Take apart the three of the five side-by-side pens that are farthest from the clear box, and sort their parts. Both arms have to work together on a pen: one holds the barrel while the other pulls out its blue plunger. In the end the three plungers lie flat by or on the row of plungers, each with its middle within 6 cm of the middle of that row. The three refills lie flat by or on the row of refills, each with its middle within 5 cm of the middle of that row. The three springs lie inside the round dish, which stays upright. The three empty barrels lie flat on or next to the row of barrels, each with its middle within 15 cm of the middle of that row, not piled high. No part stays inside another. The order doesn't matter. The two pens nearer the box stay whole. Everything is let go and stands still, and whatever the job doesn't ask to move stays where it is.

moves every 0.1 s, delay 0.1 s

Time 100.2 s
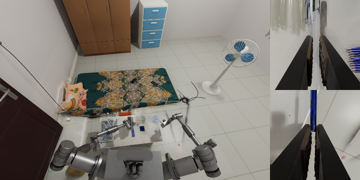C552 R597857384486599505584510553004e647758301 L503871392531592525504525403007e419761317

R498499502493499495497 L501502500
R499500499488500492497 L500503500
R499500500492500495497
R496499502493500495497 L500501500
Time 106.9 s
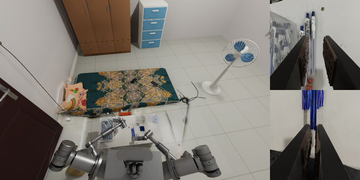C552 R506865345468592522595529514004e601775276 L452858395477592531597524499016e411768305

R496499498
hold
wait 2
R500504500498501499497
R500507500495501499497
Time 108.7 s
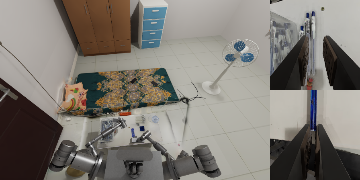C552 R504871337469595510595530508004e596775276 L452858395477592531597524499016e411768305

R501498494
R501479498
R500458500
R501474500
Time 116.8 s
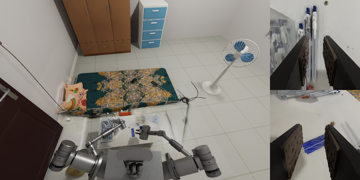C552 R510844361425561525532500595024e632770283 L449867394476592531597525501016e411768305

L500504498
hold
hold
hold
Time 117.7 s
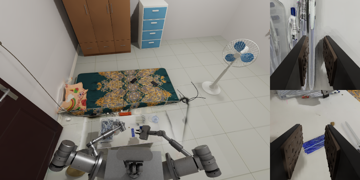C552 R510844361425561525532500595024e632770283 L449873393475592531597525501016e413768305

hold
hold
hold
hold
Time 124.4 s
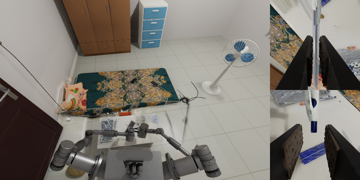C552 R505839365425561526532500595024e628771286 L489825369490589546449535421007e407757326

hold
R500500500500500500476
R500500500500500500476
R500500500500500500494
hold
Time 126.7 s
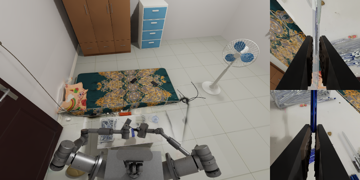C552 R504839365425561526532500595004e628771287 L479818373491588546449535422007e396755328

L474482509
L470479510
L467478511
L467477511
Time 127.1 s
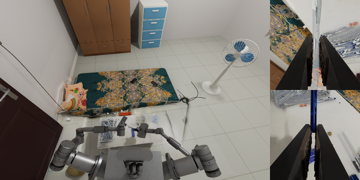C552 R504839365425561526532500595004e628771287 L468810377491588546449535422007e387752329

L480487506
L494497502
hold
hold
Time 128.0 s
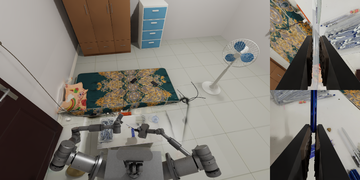C552 R507841365426562526534501594004e629771285 L460804380490588546450535421007e380749329

R514502504500503500497
R513503503500503500497
R509502502
R510502502499502500497
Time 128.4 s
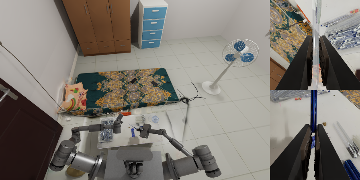C552 R513842366427562529537501593004e632770283 L460804380490588546450535421007e380749329

R513502503499502501497
R515503503500503501497
R514503503500503500497
R513503503500502500497
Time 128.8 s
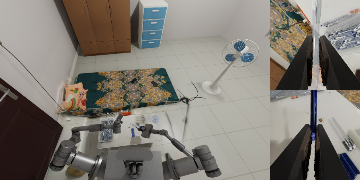C552 R518843367427561531540502592004e635770281 L460804380490588546450535421007e380749329

R514503504500502500497
R510502502499502500497
R511503502499502500497
R513503503500503500497
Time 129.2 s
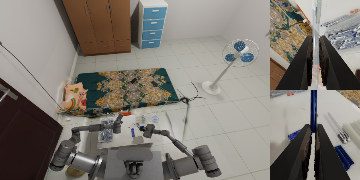C552 R523844368428561532543502590004e637769280 L460804380490588546450535421007e380749329

R514503504500503500497
R514503503500502500497
R514503503499503500497
R514503503499503500497
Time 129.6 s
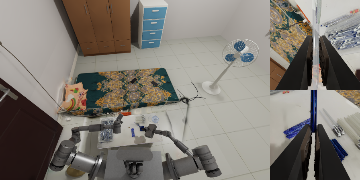C552 R529845370429561535546503589004e639768278 L460804380490588546450535421007e380749329

R513503503500502500497
R512502503500502500497
R512502503499503500497
R513503503
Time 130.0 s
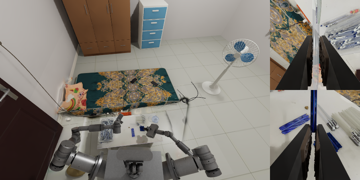C552 R534846371430561537549503587004e642767276 L460804380490588546450535421007e380749329

R514503503499502499497
R514503503499503499497
R515503503499503499497
R514503503
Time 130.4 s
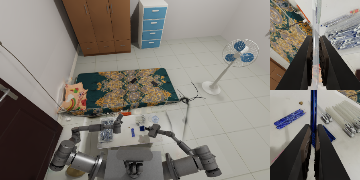C552 R540847372432563539553504585004e644766275 L460804380490588546450535421007e380749329

R514503504500502499497
R512503503499503499497
R512503502498503499497
R513502502498502498497
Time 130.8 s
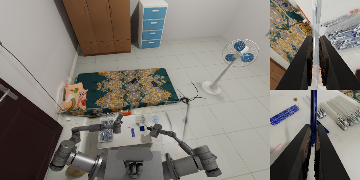C552 R545848373435564541556504583004e645766274 L460804380490588546450535421007e380749329

R514503503498502498497
R513503503498503498497
R514503503498503498497
R514503503499502498497
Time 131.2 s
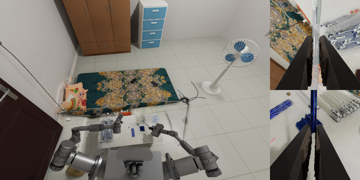C552 R551849375438567541559506580004e647765274 L460804380490588546450535421007e380749329

R514503503498502498497
R512502503498502498497
R512502503499502498497
R513503503498502498497
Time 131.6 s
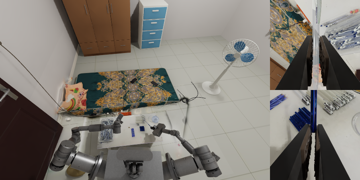C552 R557850376441570541562506578004e649764274 L460804380490588546450535421007e380749329

R514503503497503498497
R514502504498503498497
R514503503498502498497
R514503502498502498497
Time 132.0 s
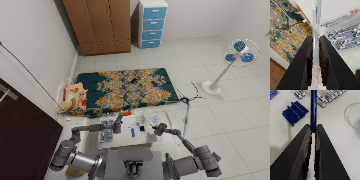C552 R562852377445573541565507576004e650763274 L460804380490588546450535421007e380749329

R513503503498503498497
R512503503498502498497
R512502503498502498497
R513502503498503498497
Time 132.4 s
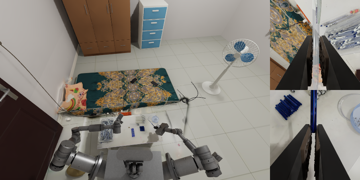C552 R568853378448576540568507573004e651762274 L460804380490588546450535421007e380749329

R513503503498502498497
R514503503498502498497
R514503503498503498497
R514502503497503498497
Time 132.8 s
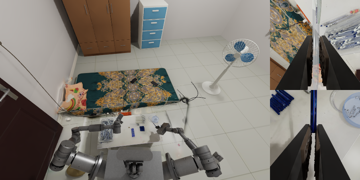C552 R573854379452578540571508570004e653761274 L460804380490588546450535421007e380749329

R513503503497502499497
R512503503498502499497
R512502503498503498497
R513502503498503498497
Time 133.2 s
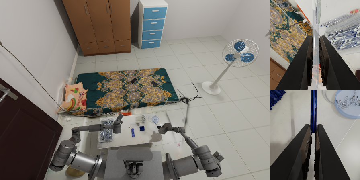C552 R579855379455581538574509567004e654761275 L460804380490588546450535421007e380749329

R514503503498502498497
R514503503497502498497
R513502503498502499497
R512502503498502499497
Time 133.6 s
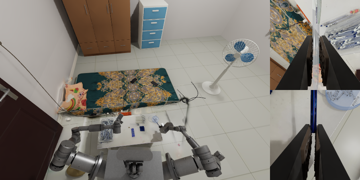C552 R585856381459583537576509564004e655760276 L460804380490588546450535421007e380749329

R511502502498502499497
R510502502498502499497
R509502503498502499497
R508501503499502499497
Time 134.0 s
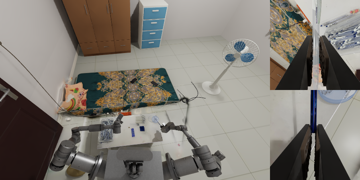C552 R589857381461585535578510562004e655759277 L460804380490588546450535421007e380749329

R507501502499502499497
R507502501
R506502501499501499497
R506501501
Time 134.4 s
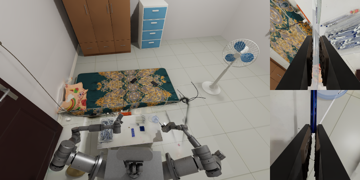C552 R592858382463586535579510560004e656759278 L460804380490588546450535421007e380749329

R504500501499501500497
R503501501
R503501501
R504500501499501499497
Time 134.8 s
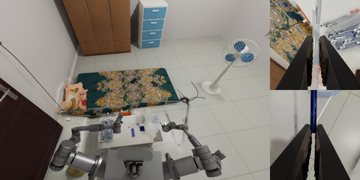C552 R594858382464587534580510559004e656759279 L460804380490588546450535421007e380749329

R504500501
R504501501
R504501501499501500497
R503500501
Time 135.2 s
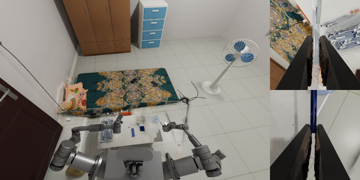C552 R596859383465587534581510558004e656759279 L460804380490588546450535421007e380749329

R502500501
R502497500497500498497
R501494500495500496497
R500495501497500498497
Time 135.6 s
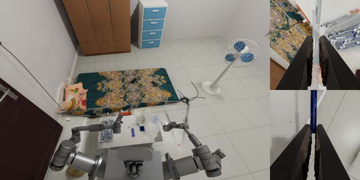C552 R598858382467589531582511556004e656758281 L460804380490588546450535421007e380749329

R499498501
hold
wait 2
L502503501500499499500e502501500
L510511506499498497500e506504499
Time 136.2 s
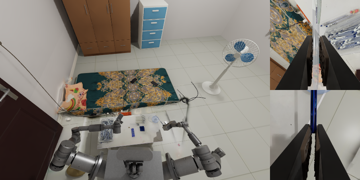C552 R597857384468590530582511556004e656758283 L460804380490588546450535421007e380750329

L520521511497497494500e512507497
L529531515496496491500e517510495
L535538518495495488500e521512493
L538545518494493486500e525513491
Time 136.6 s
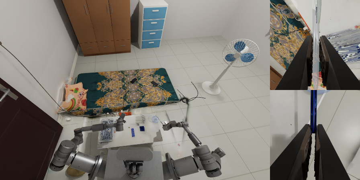C552 R597857384468590530582511556004e656758283 L470815385497591542457536417007e386753328

L540550517493492485500e528513490
L540554514493491485500e531513489
L537554511493490485500e531512488
L534554506493490486500e532511486
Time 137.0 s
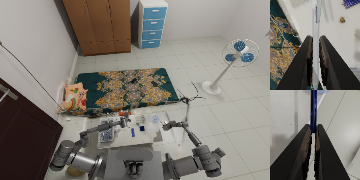C552 R597857384468590530582511556004e656758283 L486837392513594533476535410007e397758323

L529552500494490487500e530510486
L526548495494491488500e527508486
L520543492495492490500e524506488
L516535491496493492500e519505489
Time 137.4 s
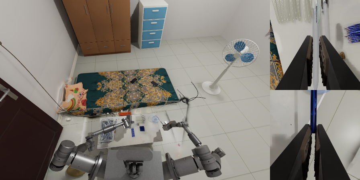C552 R597857384468590530582511556004e656758283 L497860392526593527495529404007e409762317

L509526492497495494500e514503492
L507515494498497496500e508502495
L504505497e503501498
hold
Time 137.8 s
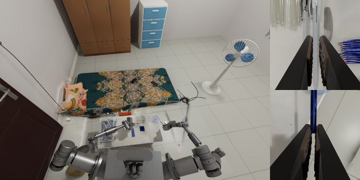C552 R597857384468590530582511556004e656758283 L501869389532591525503525403007e415763314

hold
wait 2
R501500499495500496497 L499501500
R502501499490500492497 L499502500
R501500501491499493497 L500502500500501500500
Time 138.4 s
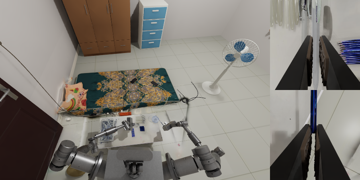C552 R598858382472593524583511555004e656758285 L501869389532591525504525403007e415763314

R500499501491499494497 L500502500
R501499500489500492497 L500503500
R500499501491500493497 L500503499500501501500
R500499501491500493497 L500502500
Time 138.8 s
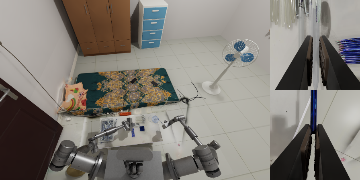C552 R599857383481598510584510554004e652757297 L501871389532592524503525403007e415763314

R499499500489500492497 L500502500
R498499502491500494497 L500502500501501500500
R499498503492500494497 L501502500
R500499500489500492497 L500503500
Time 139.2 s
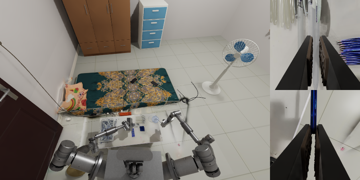C552 R599857382491600495585510552004e645756308 L501872389532592525502525403007e416763314

R500500499490499493497 L500502500500501500500
R498499501497499498497
hold
hold
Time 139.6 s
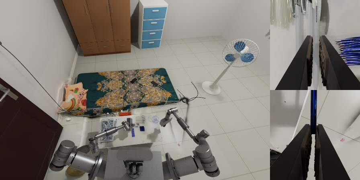C552 R598856382498599485585509552004e639755316 L501873389532592524501525403007e416763314

hold
hold
R500500501502500501497 L499500500500500500510
R500500501503500502497 L500500500500500500510
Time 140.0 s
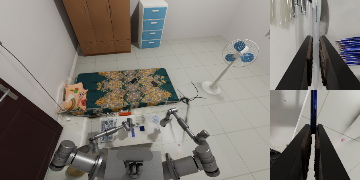C552 R598857382498599486585509552004e640756315 L501873389532592524501525403010e416763314

R501500500508500506497
R500500500513500509497
R502492499513501509497 L500491500
R502484498513501509497 L500482500
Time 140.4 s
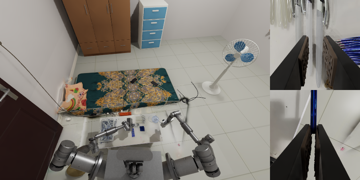C552 R598856382489599500584510553004e647756305 L501872388532592524501525403016e416763314

R501480500514500510497 L499479500
R502481499513500510497 L499480499
R503489499508500505497 L498489500
R502498499 L500498500
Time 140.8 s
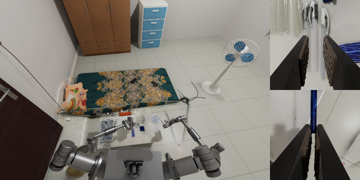C552 R598849383476595519583510555004e657755291 L503863388533591524500526403016e412764314

hold
hold
hold
L498498500e497500500
L493492499499500499500e490502498
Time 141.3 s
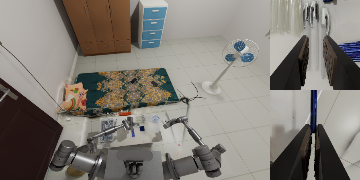C552 R599848383476595520583510555004e659755289 L503863388533591524500526403016e411764314

L487484498e481503495
L481477496499499499500e474504493
L474471494e467504490
L467468491e462503487
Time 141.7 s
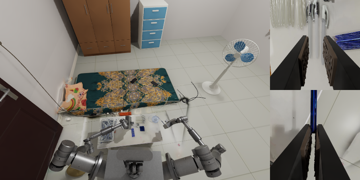C552 R599848383476595520583510555004e659755289 L497855387534591523501525403016e403765312

L464464489e460502485
L462462487e460500484
L461462485e461498483
L466464483501500501500e466497483
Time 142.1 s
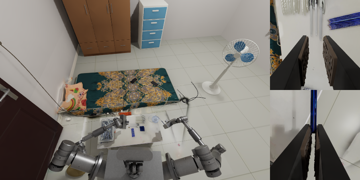C552 R599848383476595520583510555004e659755289 L482838383534591524501525403016e387765306

L471469484e472496485
L477477488501501501500e478496489
L485486492e487497493
L494496497e496499497
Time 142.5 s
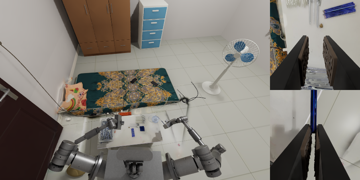C552 R599848383476595520583510555004e659755289 L471826377533591525500526403016e376764301

hold
hold
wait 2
R496503499499501501497e497502500
R484509496498504501497e489508500
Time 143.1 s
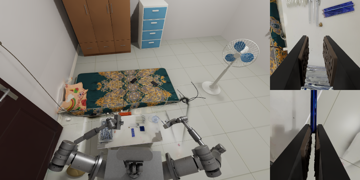C552 R599848383476595520583510555004e658756289 L470826377533591525500526403016e375764301

R468516491498506502497e479515499
R451522487497508502497e469520499
R437525482496510502497e458524499
R423524477496510504497e450525497
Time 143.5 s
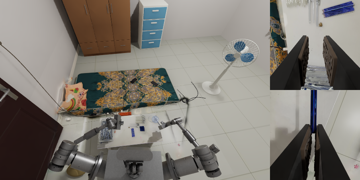C552 R583856379475595519588514545004e647762289 L470826377533591525500526403016e375764301

R416521474495510504497e445523495
R408516469495511504497e440521494
R405510466496511504497e440517491
R409503467498509504497e442512490
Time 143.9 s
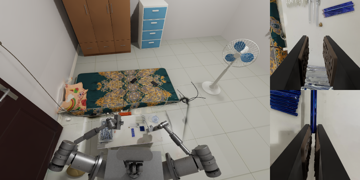C552 R547864368473595517594522527004e625771288 L470826377533591525500526403016e375764301

R412497467498508504497e444508489
R423493469498507504497e451504489
R434491472499506504497e459501490
R451491478499504503497e470500491
